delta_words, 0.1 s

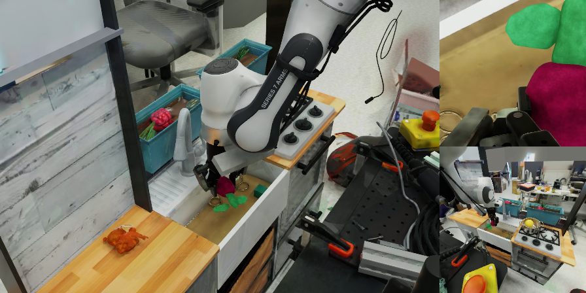R 8 803 819, 1 100 0, -87 1 -50, 51. Camera 944, 0 63 77, 100 0 0

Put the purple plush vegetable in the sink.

R left 4 down 47 away 30 tipleft 1 close 40
